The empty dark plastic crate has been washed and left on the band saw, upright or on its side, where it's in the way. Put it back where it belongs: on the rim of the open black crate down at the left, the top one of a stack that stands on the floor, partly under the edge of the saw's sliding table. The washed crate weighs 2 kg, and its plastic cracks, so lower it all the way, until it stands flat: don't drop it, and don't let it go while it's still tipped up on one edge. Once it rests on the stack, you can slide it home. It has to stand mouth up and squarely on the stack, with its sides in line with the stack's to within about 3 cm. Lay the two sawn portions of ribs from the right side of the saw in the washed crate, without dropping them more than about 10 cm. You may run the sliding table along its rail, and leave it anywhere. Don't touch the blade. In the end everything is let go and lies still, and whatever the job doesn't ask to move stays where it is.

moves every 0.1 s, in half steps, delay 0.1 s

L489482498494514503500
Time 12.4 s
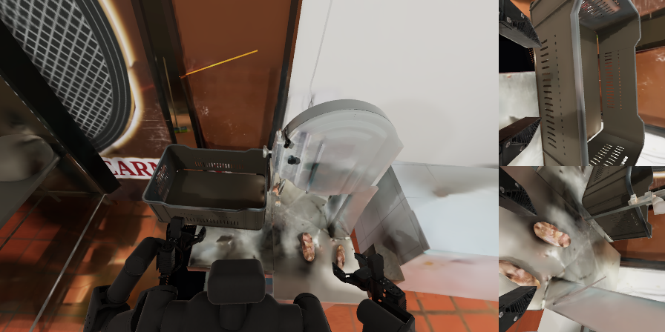C547 R597731331469558575593503536108e583737227 L435728365513556582599502483108e373729276

L477464498491528508500
L459450507492528512500e439398513
L462450505492528510500e447398513
L460450503492528512500
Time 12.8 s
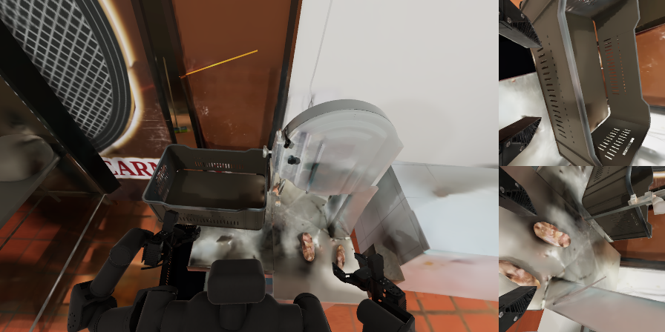C547 R597731331469558575593503536108e583737227 L431721364527564572592505461108e366716278

L462450503492530510500
L463450507492528510500
L465452510492528510500
L465454510492530510500e481396495
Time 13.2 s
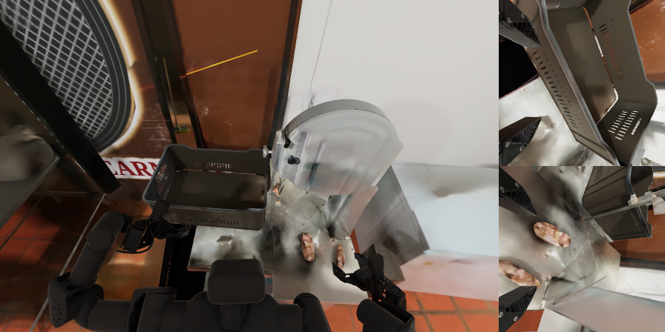C547 R597731331469558575593503536108e583737227 L425713364538571559580506441108e361700282

L461454511490530512500e484398480
L459454509488536512500e489394471
L455450508486542515500e494386465
L449446509485546517500e499372462
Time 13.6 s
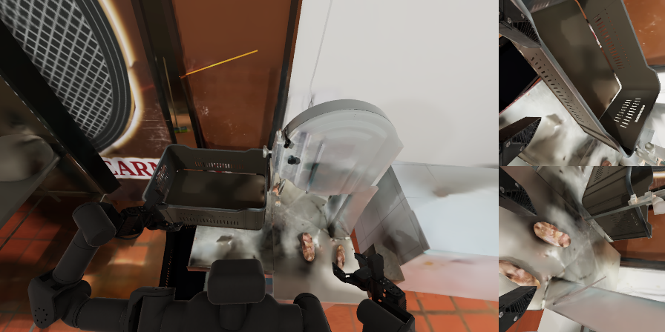C547 R597731331469558575593503536108e583737227 L422708366543574552572506431108e359687281

L446446507481552520500e510354464
L440452506479556522500e520344472
L434460505478556524500e530352489
L434472507478550524500e539372512
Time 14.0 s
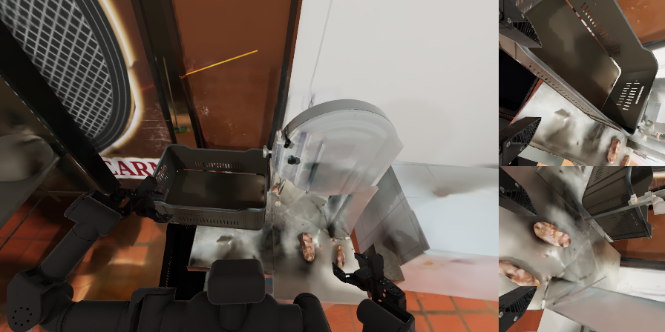C547 R597731331469558575593503536108e583737227 L415697369551581530546504411108e360666277

L444480516481536520500e538408532
L472492513489516508500
L491500508
hold
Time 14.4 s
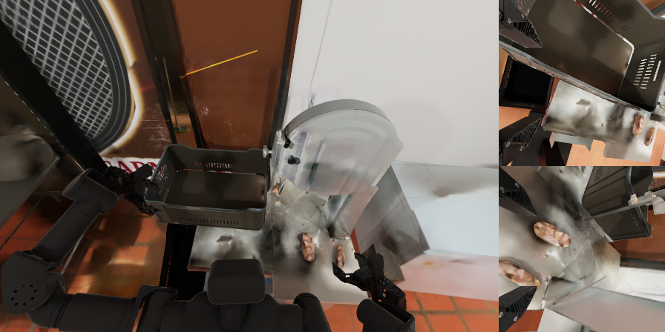C547 R597731331469558575593503536108e583737227 L408694371548587515531500405108e365652280

hold
hold
L502504502500502500500e500502502
L508516509500506500500e500504510
L516534520500512498500e502508524
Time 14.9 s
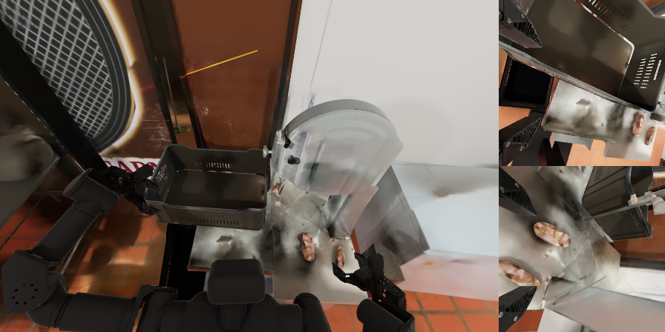C547 R597731331469558575593503536108e583737227 L408695372548586515530500404108e365653281

L521552529500518498500e502512536
L528566532499522496500e504516544
L534578531499524492500e504522548
L537586526498524490500e505528550
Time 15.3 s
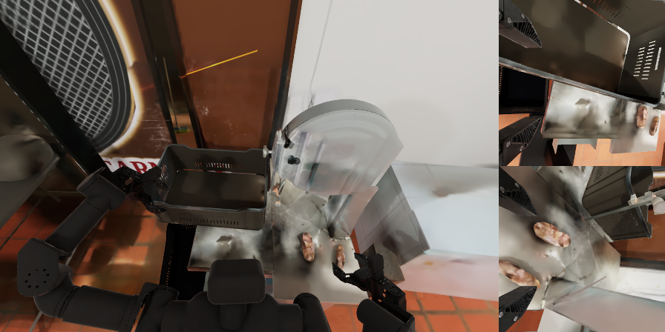C547 R597731331469558575593503536108e583737227 L413705377552585509516500401108e366655288

L540590517498524488500e504534548
L539588512498522488500e504536544
L534582506498518488500e505536540
L529570501500516488500e504534532
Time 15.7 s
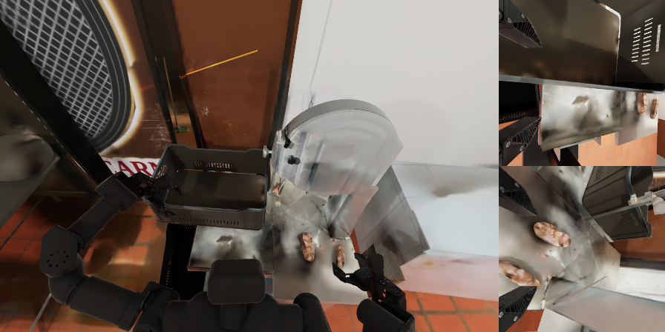C547 R597731331469558575593503536108e583737227 L422721381560580500499500400108e367661297

L520554499498512490500e502528522
L512534498499506494500e502518514
L506514499e501506506
hold
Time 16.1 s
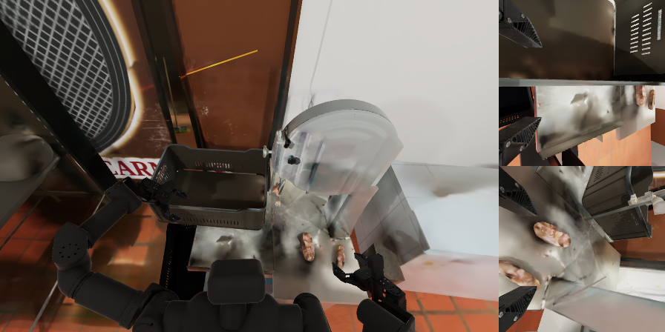C547 R597731331469558575593503536108e583737227 L425730381564576495492501400108e367666301

hold
hold
hold
L500500500500500500460
L500500500500500500460
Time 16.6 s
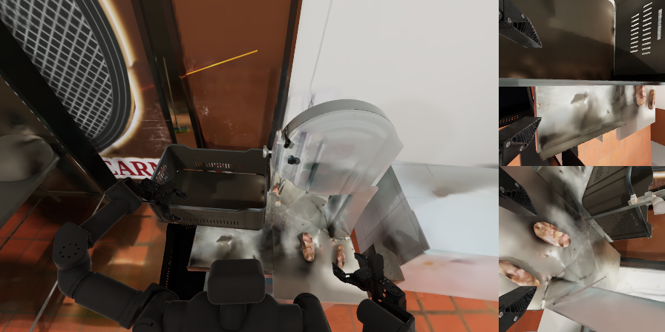C547 R597731331469558575593503536108e583737227 L425731381564576495492500400106e367666301

L500500500500500500460
L500500500500500500460
L500500500500500500460
L500500500500500500460
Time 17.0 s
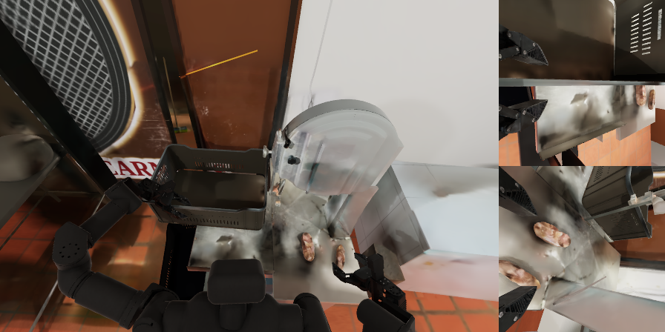C547 R597731331469558575593503536108e583737227 L425731381564576495492500400055e367666301

L500500500500500500460
L500500500500500500465
L500500500500500500478
L500500502500500500491
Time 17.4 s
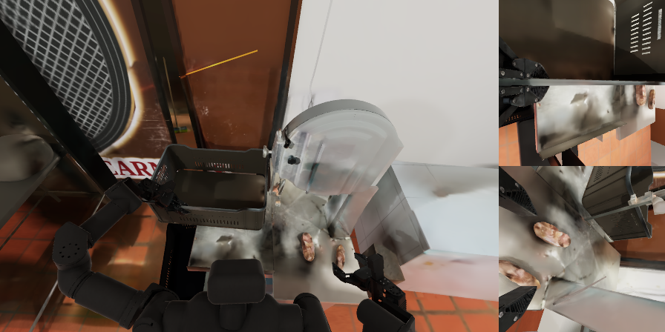C547 R597731331469558575593503536108e583737227 L425731381564576495492500400010e367666301

L500500502500500500490
L500500500500500500490
L501500492
L499500484500498500490
L499500474500496500490
L499500470
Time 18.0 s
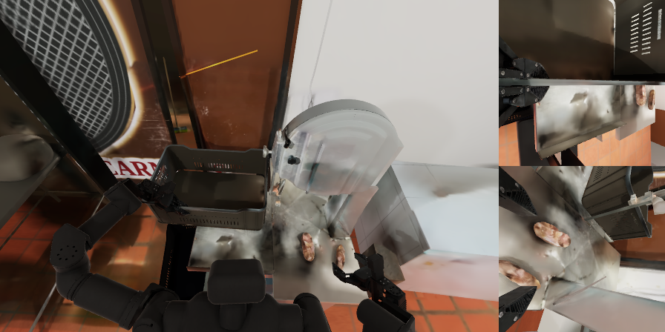C547 R597731331469558575593503536108e583737227 L426730379564577496493500400010e366667299

L501500469500496500490
L500500478
L500500476
L499500472500496500490
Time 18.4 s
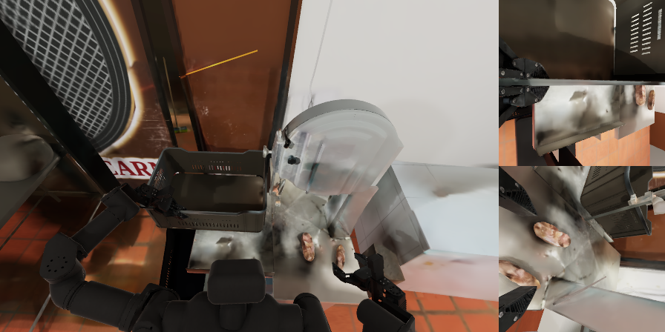C547 R597731331469558575593503536108e583737227 L426730374564577498496500400010e363670292

L500500467
L503500469500496500490
L503500469
L502500475500498500490
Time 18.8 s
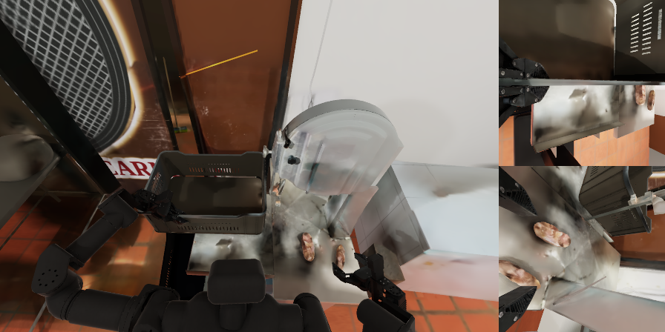C547 R597731331469558575593503536108e583737227 L426730368564577500499500400010e360675286

L502500475500496500490
L503500471
L503500469500496500490
L503500469
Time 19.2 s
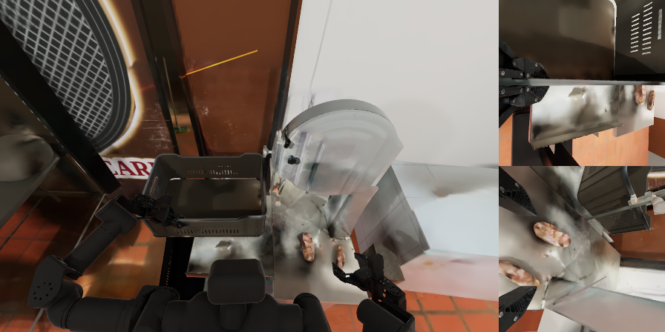C547 R597731331469558575593503536108e583737227 L426730364564577501502500400010e359681281

L503500469500496500490
L504500467
L504500475500498498490
L504500475500496498490
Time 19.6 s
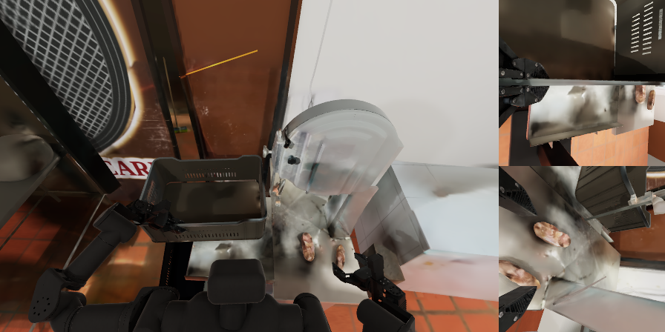C547 R597731331469558575593503536108e583737227 L426730357564577503504500400010e358691275

L503500471
L503500469500496500490
L505500469
L505500469500496500490
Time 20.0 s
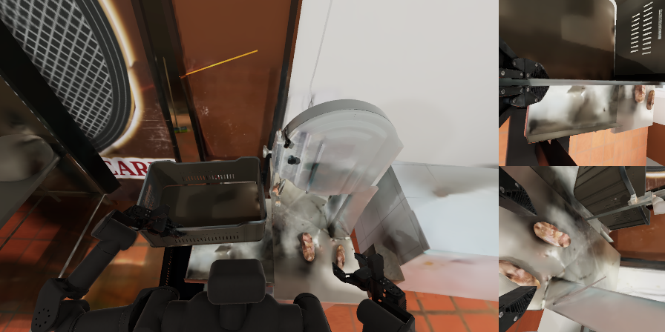C547 R597731331469558575593503536108e583737227 L427731352564577505508500400010e359698271

L504500467500496500490
L502500475
L502500477500498498490
L503500473500496498490
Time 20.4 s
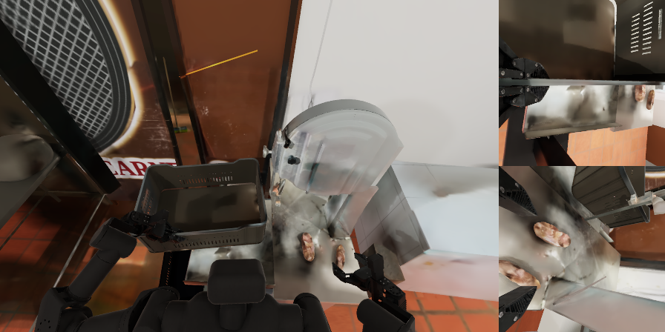C547 R597731331469558575593503536108e583737227 L427730347564577507510500401010e360703267

L504500467500496500490
L504500467500496500490
L504500467500496500490
L503500471
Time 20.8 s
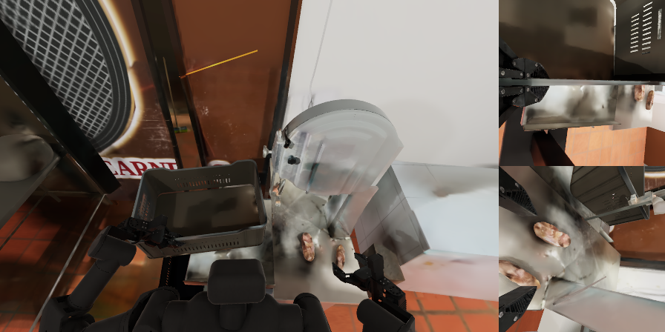C547 R597731331469558575593503536108e583737227 L428731341564577509514500401010e362708261

L503500471500496500490
L503502469
L505500469500496500490e508504466
L505500469498496500490e506500464
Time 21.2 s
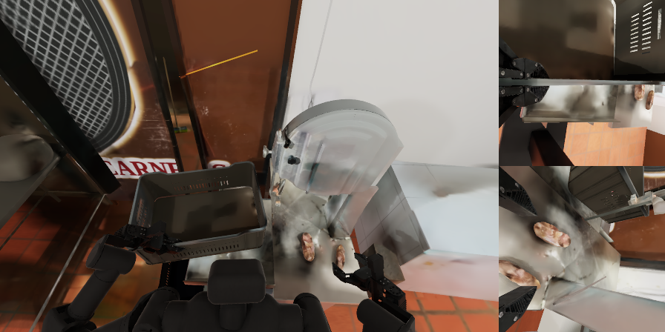C547 R597731331469558575593503536108e583737227 L428730336563577511517501401010e364711256

L502502477
L502502477500498500490
L503500471500496500490
L502500475
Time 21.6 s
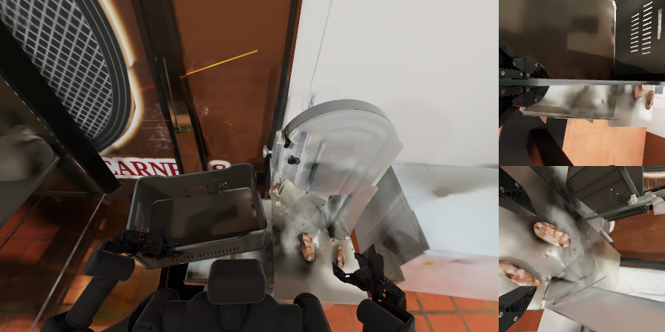C547 R597731331469558575593503536108e583737227 L428730332563577513519501402010e365712252

L501502482e504492475
L502500486500498500490e502486477
L500500490498498500535
L501502496500500500535
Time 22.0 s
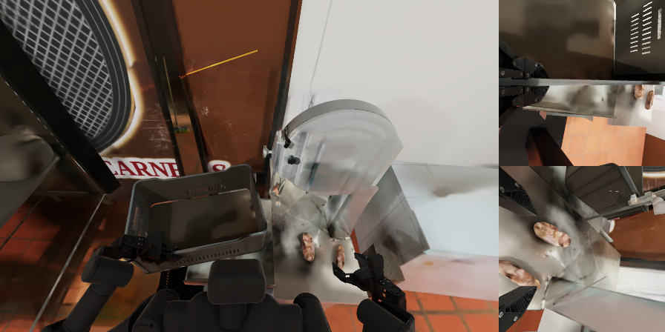C547 R597731331469558575593503536108e583737227 L429730329563577514520501402012e366711248

L500502498500500500529
L500502498500500500512
hold
hold
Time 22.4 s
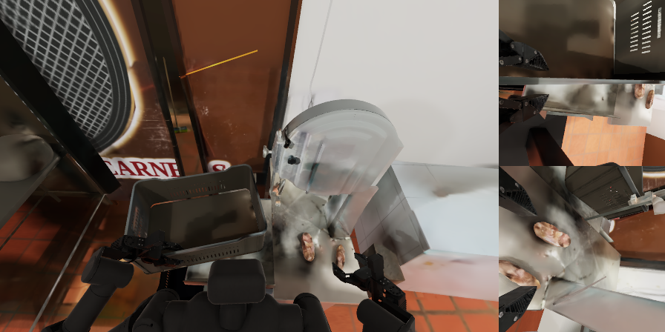C547 R597731331469558575593503536108e583737227 L429731328563577513520501402043e366711248

hold
hold
L491456506500500500532
L484412513500500500532
L480388524502498502540
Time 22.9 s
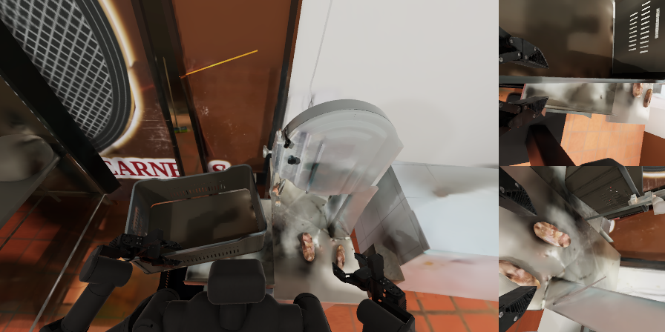C547 R597731331469558575593503536108e583737227 L428725328563577512520499402060e364709250

L479386522502498502540
L486430515504500501530e484452527
L495476509504500499517e496480501
L500500500500500498506
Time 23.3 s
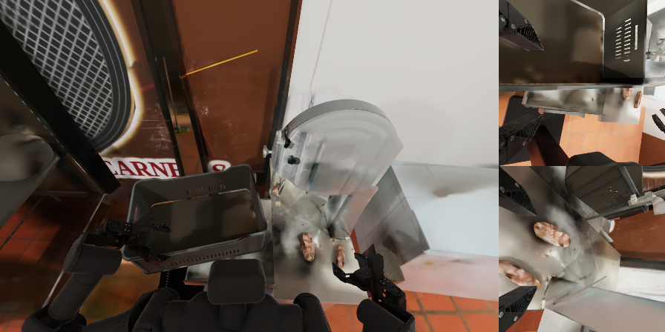C547 R597731331469558575593503536108e583737227 L425709331563577513520500402104e360700260

hold
hold
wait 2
L499498504e499494504
L494494513e497488509
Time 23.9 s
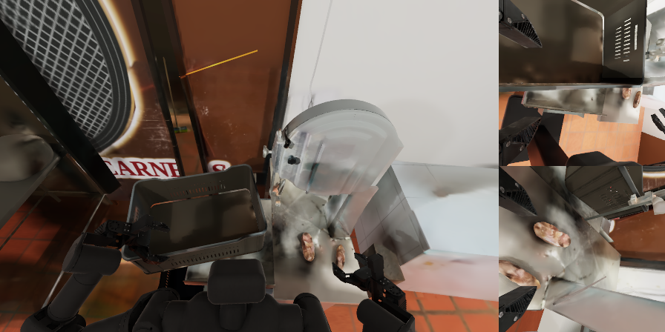C547 R597731331469558575593503536108e583737227 L425709331563576513520500402108e359699260

L488486526e493476516
L485482539498502498500e492466524
L481478552e491458532
L479478567497502496500e493452540
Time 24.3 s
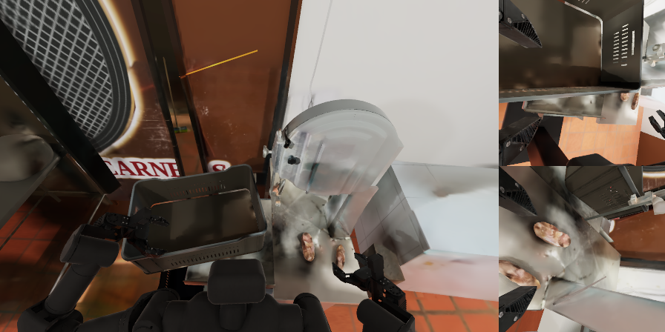C547 R597731331469558575593503536108e583737227 L422705339564576512519500402108e358693264

L479476579e494448548
L477478589499500496500e497446555
L481480599e503446562
L482486609499500496500e508448572
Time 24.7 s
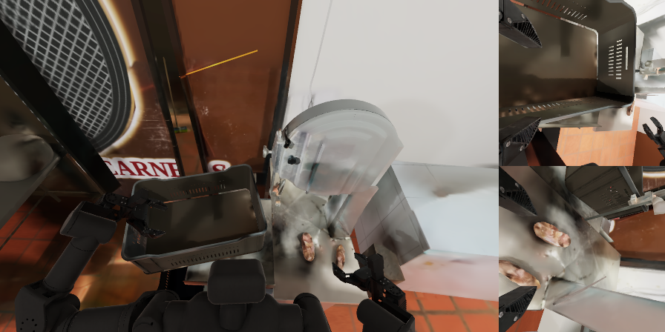C547 R597731331469558575593503536108e583737227 L418700354566574512518500402108e358684273

L488492616501502496500e516452580
L491500621501500496500e521458584
L495508623503498495500e527464587
L501514622504498497500e534474588
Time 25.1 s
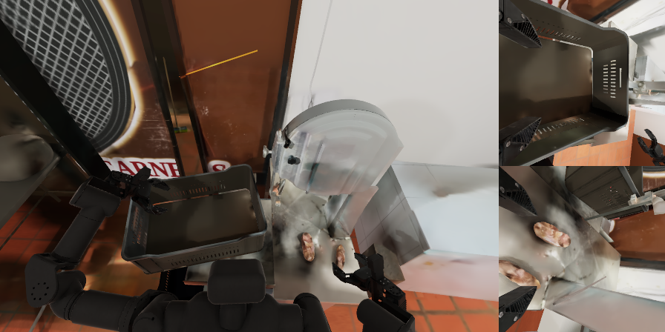C547 R597731331469558575593503536108e583737227 L416698378568572514518502402108e361675289

L504522617504498497500e539482586
L510526614506498497500e543488586
L510532606506496497500e546496579
L515534595506498499500e547502573
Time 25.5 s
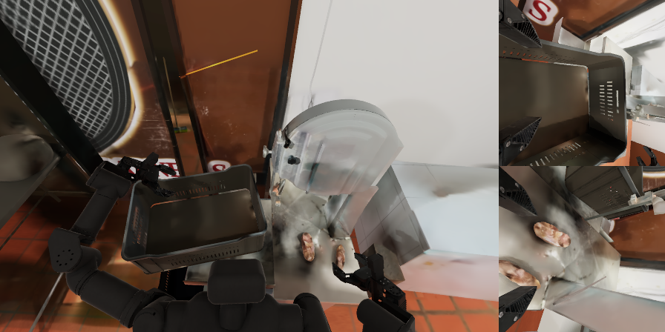C547 R597731331469558575593503536108e583737227 L418701402570569518519506402108e369671306

L516536582504498499500e548506567
L519534572504498499500e545510557
L517532560504498501500e539512548
L515526548504498499500e533512537
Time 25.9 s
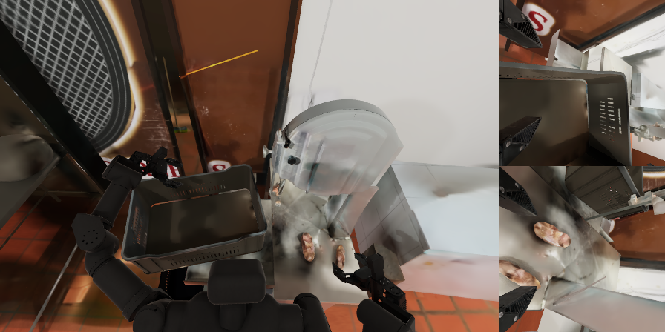C547 R597731331469558575593503536108e583737227 L422708420570568522520511403108e379672319

L510520535504500499500e525508526
L505514519e515504514
L503508506e505502505
L500502502
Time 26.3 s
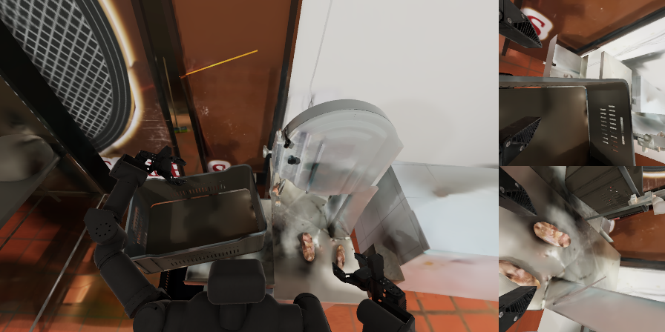C547 R597731331469558575593503536108e583737227 L423711425570567523520512403108e383673324

hold
hold
hold
hold
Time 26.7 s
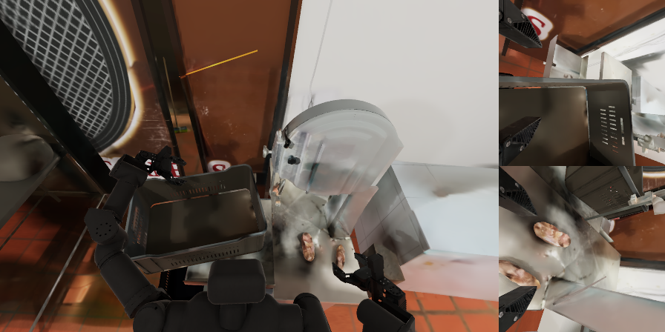C547 R597731331469558575593503536108e583737227 L423711425570567523521512403108e384674325

L507522505496500499500e512508512
L520574519486500498500e541530539
L528620523477500496500e569552559
L527610516481498497500e561550546
L507558505492496499500e523526516
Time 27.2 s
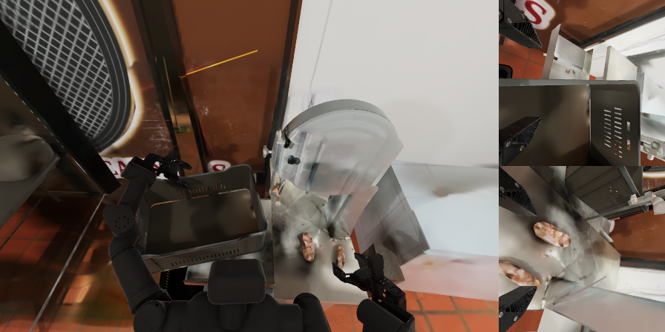C547 R597731331469558575593503536108e583737227 L428728428571568515520501402108e392680332

L498512500
hold
hold
hold
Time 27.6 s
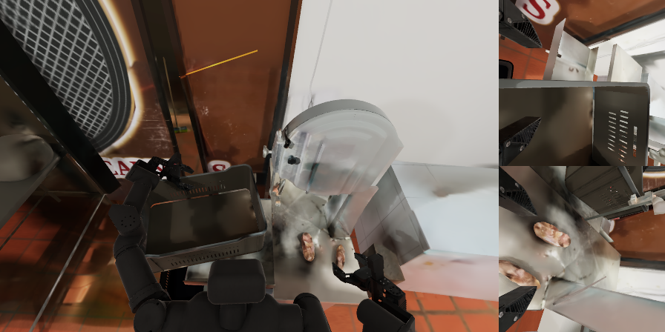C547 R597731331469558575593503536108e583737227 L428730428571568516521500402108e394682333

L498498502500500500460
L498498500500500500460
L502500500500500500460
L500500500500500500460
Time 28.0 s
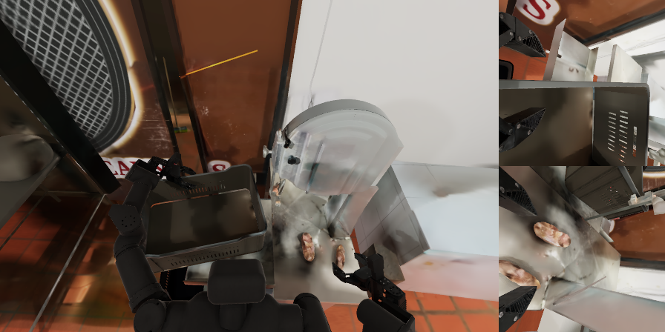C547 R597731331469558575593503536108e583737227 L428730428572568516521500402071e394682333

L498500500500500500460
L500500500500500500460
L502500500500500500460
L502500500500500500466
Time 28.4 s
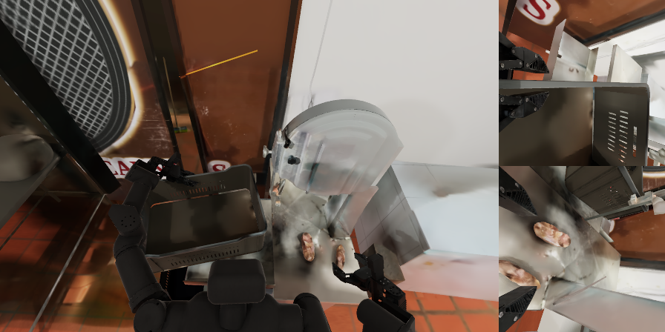C547 R597731331469558575593503536108e583737227 L428730428571568516521500402021e394682333

L500500500500500500479
L498500502500500500490
L498500502500500500490
L498500500500500500490
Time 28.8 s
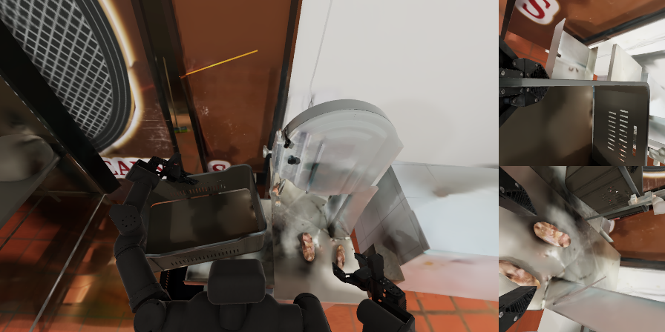C547 R597731331469558575593503536108e583737227 L428730428572568515521500402010e394682333

L498474502506500501490
L498450502515500504490
L499428506521500504490
L500416510523500504490
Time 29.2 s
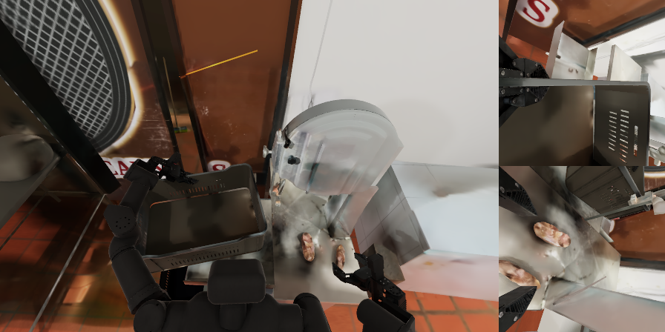C547 R597731331469558575593503536108e583737227 L428726428570569518521505402010e390680330

L500418510523500502490
L501418508525502502490
L501416506525500502490
L503412508525500504490
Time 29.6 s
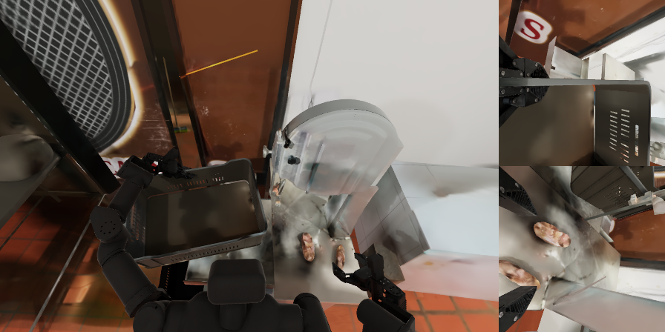C547 R597731331469558575593503536108e583737227 L427714428568568527521518404011e384674325

L505410507527502503490
L505412505527502501490
L503438506518500501490
L503460506510500498490
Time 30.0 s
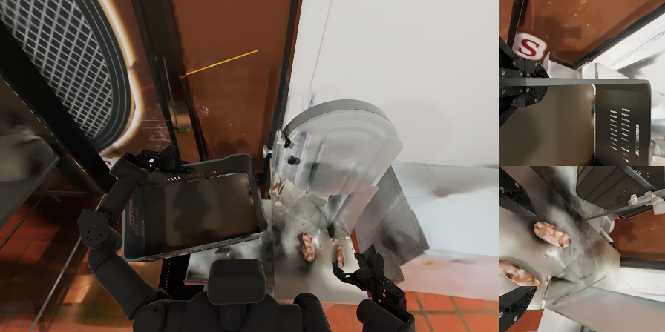C547 R597731331469558575593503536108e583737227 L427703429566566536520531407011e380671320

L507474505
L505476505
L505476503
L505476503
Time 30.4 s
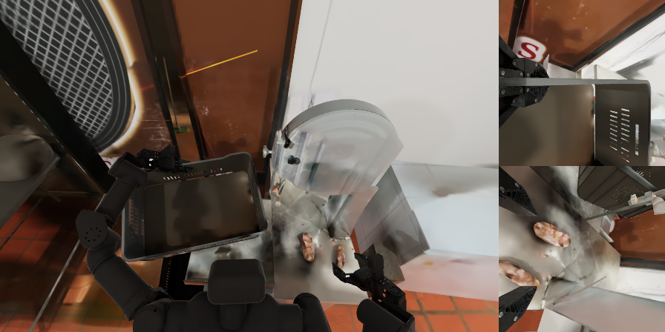C547 R597731331469558575593503536108e583737227 L427701429566565537520533408011e379670320

L505480503
L503486504
L502492502
L502496500
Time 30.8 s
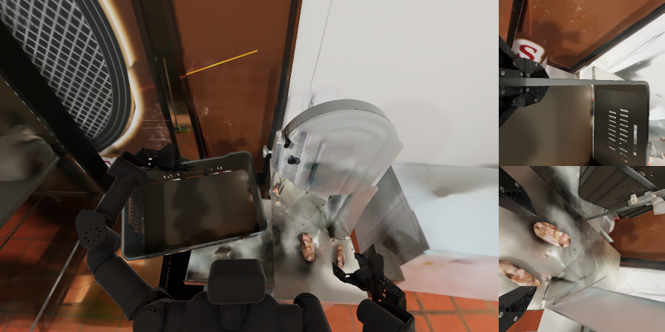C547 R597731331469558575593503536108e583737227 L427699429566564538520534408010e379670320

hold
hold
hold
L502472500511500502490
L502444498521500504490
